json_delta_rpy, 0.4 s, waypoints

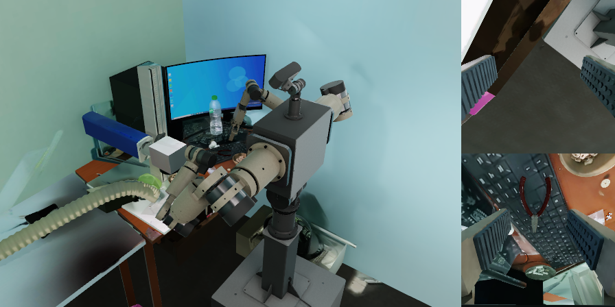R 499 -289 121, 26 20 -94, -62 79 0, 52. L 299 233 62, -5 1 -100, -81 -58 3, 71. Camera -587 1207 1271, 48 -67 -56, -81 -59 0

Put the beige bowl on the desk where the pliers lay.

{"right": {"position": {"x": 0.0, "y": -0.1, "z": 0.0}, "grip": 0.71}, "left": {"position": {"x": 54.7, "y": -116.5, "z": 5.3}, "rotation": {"roll": 2.6, "pitch": -14.0, "yaw": -13.2}, "grip": 0.92}}
